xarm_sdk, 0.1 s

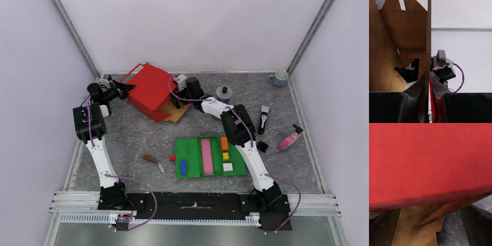R 550 72 24, 60 62 -50, 71 -70 -2, 85. L 550 305 124, 68 -73 -1, 1 -1 100, 3. Camera -153 -5 970, 50 4 -87, 2 -100 -4
right.set_servo_cartesian([549.6, 71.9, 24.2, -178.2, -60.0, 43.8])
right.set_gripper_position(837)
left.set_servo_cartesian([549.8, 305.3, 123.9, 90.7, -0.1, 42.9])
left.set_gripper_position(26)

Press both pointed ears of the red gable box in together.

right.set_servo_cartesian([546.5, 73.1, 29.1, -179.0, -59.9, 44.8])
right.set_gripper_position(850)
left.set_servo_cartesian([549.8, 302.0, 123.9, 90.7, -0.2, 42.0])
left.set_gripper_position(0)
